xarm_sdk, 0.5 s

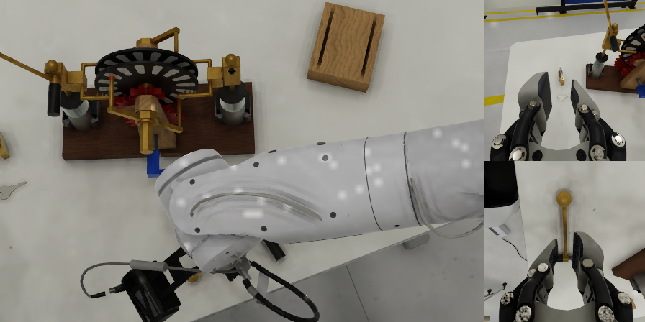R 370 30 47, 0 1 -100, 96 26 0, 18. L 467 299 203, 97 -13 -21, -13 -99 0, 26. Camera 204 50 925, 30 -9 -95, -29 -96 0
right.set_servo_cartesian([369.8, 30.3, 46.8, 179.9, -0.4, 105.2])
right.set_gripper_position(121)
left.set_servo_cartesian([466.9, 299.4, 203.1, 179.9, -77.8, -7.5])
left.set_gripper_position(175)

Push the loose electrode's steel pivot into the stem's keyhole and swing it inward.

right.set_servo_cartesian([369.3, 28.1, 21.2, 180.1, 0.3, 105.1])
right.set_gripper_position(134)
left.set_servo_cartesian([466.9, 299.5, 203.2, 179.9, -77.8, -7.5])
